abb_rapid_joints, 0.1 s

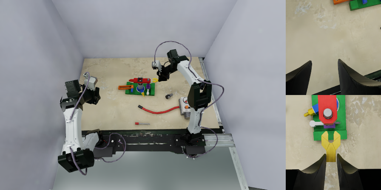R joints 15 117 106 -61 -39 -62, 412 -112 156, 7 68 -73, 99 -11 -1, 17. L joints 14 53 57 -53 24 24, 239 305 217, 68 -25 -69, -34 -94 0, 47. Camera -163 8 966, 48 0 -88, -1 -100 -1
T_ROB_R: MoveAbsJ [15.3,116.9,106.0,-60.8,-38.8,-62.2], vmax, fine, tool0;
T_ROB_R: g_MoveTo 17.0;
T_ROB_L: MoveAbsJ [13.6,52.7,56.8,-52.8,23.8,24.5], vmax, fine, tool0;
T_ROB_L: g_MoveTo 47.2;

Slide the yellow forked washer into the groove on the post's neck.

T_ROB_R: MoveAbsJ [16.0,117.1,107.4,-61.1,-40.7,-61.3], vmax, fine, tool0;
T_ROB_R: g_MoveTo 3.3;
T_ROB_L: g_MoveTo 46.9;
